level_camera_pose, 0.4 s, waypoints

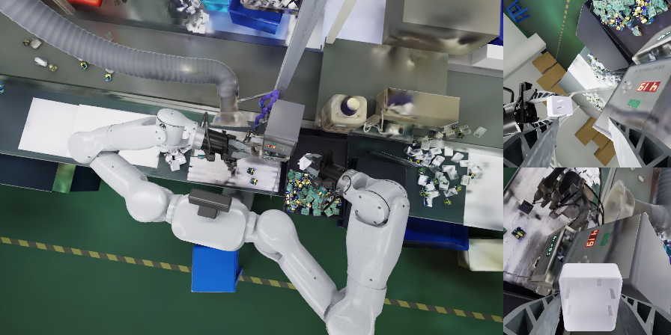R 181 659 84, -50 72 48, -13 -61 78, 37. L -7 654 123, 91 37 -19, -14 71 69, 40. Camera 1142, 0 100 10, 100 0 0
R545665271450572548487439578037 L498664281591537481486571569040

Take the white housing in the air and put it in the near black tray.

R565685274471590533510468594023 L503664278582554481452583528040
